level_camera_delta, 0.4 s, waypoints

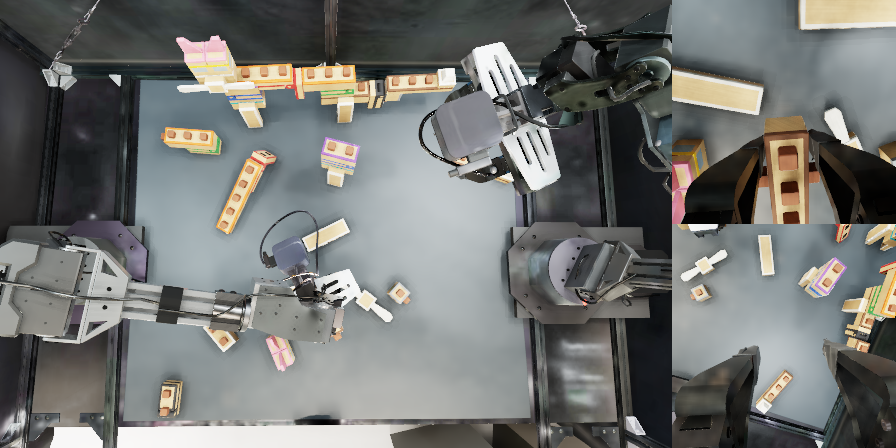R 150 477 145, -39 92 -7, -39 -9 92, 48. L -23 771 -47, -6 99 14, 88 -1 47, 31. Camera 850, 2 99 11, 100 -2 0

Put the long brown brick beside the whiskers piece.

R500500500500500500501 L521521463499500498469
